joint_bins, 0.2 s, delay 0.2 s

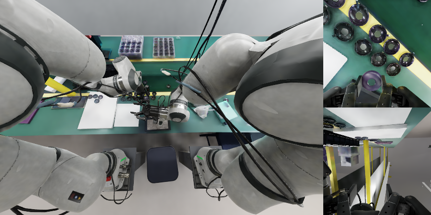R joints 33 22 7 -149 139 98 3, 312 180 178, 18 98 0, -98 18 1, 62. L joints -22 14 2 -140 -30 153 -34, 451 124 72, -4 -22 -98, 66 -74 14, 42. Camera 72 5 718, 41 -2 -91, -2 -100 1

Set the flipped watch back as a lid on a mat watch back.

128 128 128 128 128 128 128 178 115 132 136 131 145 128 107 72
